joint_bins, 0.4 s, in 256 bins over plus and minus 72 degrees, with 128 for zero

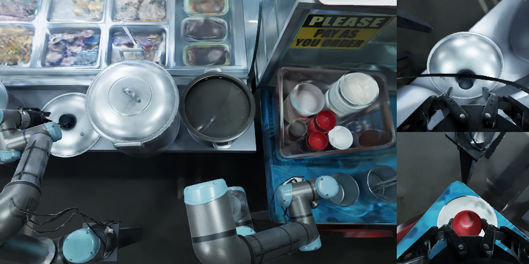R joints 10 -106 143 -127 -90 -30, 182 -567 39, 0 0 -100, 77 64 0, 75. L joints 108 -75 114 -142 -111 56, 533 512 77, 32 -27 -91, 64 77 0, 80. Camera 81 -122 1308, 30 -1 -95, -2 -100 1

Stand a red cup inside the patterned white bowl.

128 128 128 128 128 128 104 128 128 128 128 128 128 233
